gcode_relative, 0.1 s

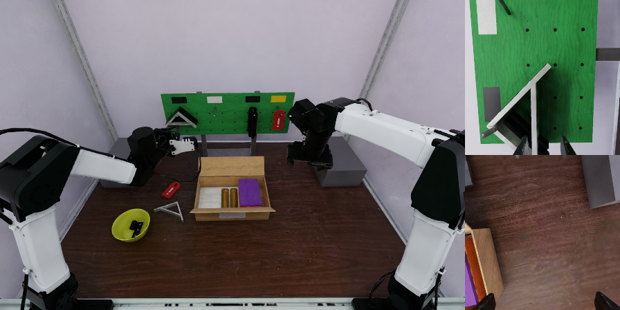R 362 -237 187, 30 -6 -95, -17 -98 1, 84. L 511 203 228, 96 -29 -1, -1 1 -100, 28. Camera -162 2 664, 77 0 -63, 0 -100 0

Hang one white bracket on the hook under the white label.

T1 G91 G1 X0.0 Y0.0 Z0.0 A0.0 B0.0 C0.0 S83.1
T2 G91 G1 X0.0 Y0.0 Z-0.6 A0.0 B0.0 C0.0 S29.1
